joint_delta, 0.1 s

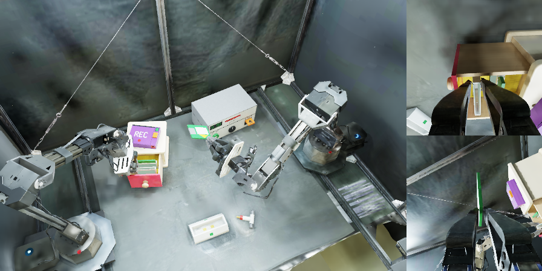R joints 16 22 19 -89 91 -116, 97 -28 213, 96 26 0, -10 37 -92, 5. L joints 41 -10 39 -8 56 -116, 161 228 94, -5 -14 -99, 94 -34 0, 10. Camera -480 242 1075, 56 -24 -80, -39 -92 0

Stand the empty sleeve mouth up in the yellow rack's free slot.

R500500500500500500495 L499506506497488502490
